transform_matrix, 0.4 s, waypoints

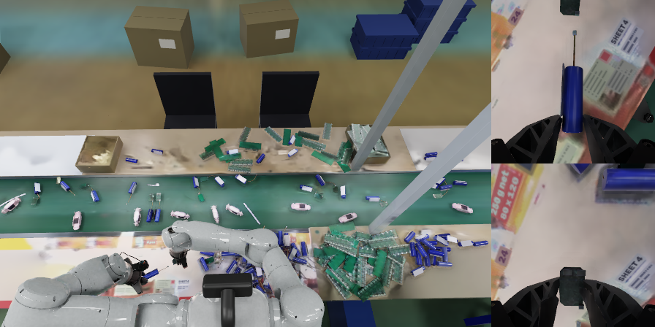R 267 242 63, -9 16 -98, -89 -46 0, 24. L 190 365 85, 12 -19 -97, -86 -51 -1, 21. Camera -89 -37 1340, 55 -2 -83, -2 -100 1
right matrix: 0.454 -0.886 -0.089 0.267 -0.871 -0.463 0.164 0.242 -0.187 0.003 -0.982 0.063; gripper: 0.024
left matrix: 0.497 -0.859 0.120 0.190 -0.839 -0.511 -0.187 0.365 0.222 -0.008 -0.975 0.085; gripper: 0.021

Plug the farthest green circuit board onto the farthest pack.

right matrix: 0.454 -0.886 -0.090 0.267 -0.871 -0.463 0.165 0.242 -0.188 0.004 -0.982 0.063; gripper: 0.020
left matrix: 0.499 -0.858 0.122 0.197 -0.836 -0.514 -0.192 0.351 0.228 -0.006 -0.974 0.085; gripper: 0.000
